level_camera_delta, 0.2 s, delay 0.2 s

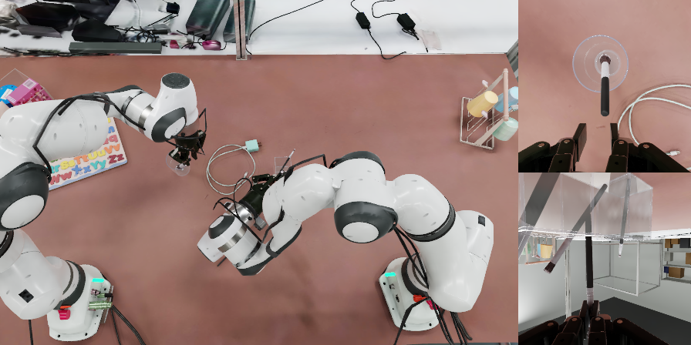R 88 1057 492, 66 5 75, -75 3 66, 7. L -215 1057 548, -5 99 -12, 67 12 73, 32. Camera 1220, 1 90 43, 100 -1 0

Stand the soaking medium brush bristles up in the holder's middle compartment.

R495532500501499503493 L494516513501501498499
